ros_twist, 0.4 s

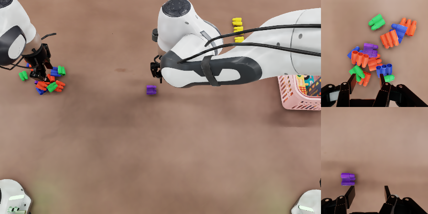R 436 -22 90, -1 1 -100, 6 -100 -1, 63. L 459 445 70, -2 7 -100, 100 -2 -2, 53. Camera -2 0 892, 38 1 -93, 3 -100 0

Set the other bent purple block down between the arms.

right_twist: {linear: {x: -0.016, y: 0.060, z: -0.006}, angular: {x: -0.01, y: 0.00, z: 0.00}}
right_gripper: {position: 0.063}
left_twist: {linear: {x: 0.004, y: 0.074, z: -0.003}, angular: {x: -0.04, y: 0.00, z: -0.01}}
left_gripper: {position: 0.053}
